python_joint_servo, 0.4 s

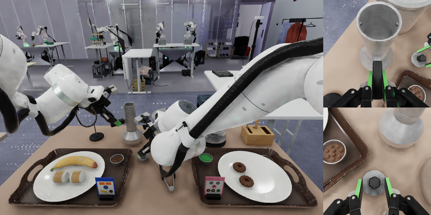R joints 20 22 24 -124 5 180 -20, 507 79 47, 36 53 -77, 82 -57 0, 46. L joints -30 3 18 -124 -49 144 83, 605 214 138, 32 -50 -80, -84 -54 0, 19. Camera -102 -24 555, 90 3 -43, 3 -100 -2
right.servo_j([0.345, 0.380, 0.421, -2.169, 0.085, 3.147, -0.349])
right.gripper.move(0.046)
left.servo_j([-0.519, 0.052, 0.312, -2.169, -0.858, 2.507, 1.441])
left.gripper.move(0.019)

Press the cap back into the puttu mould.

right.servo_j([0.371, 0.402, 0.395, -2.150, 0.076, 3.155, -0.342])
right.gripper.move(0.042)
left.gripper.move(0.000)
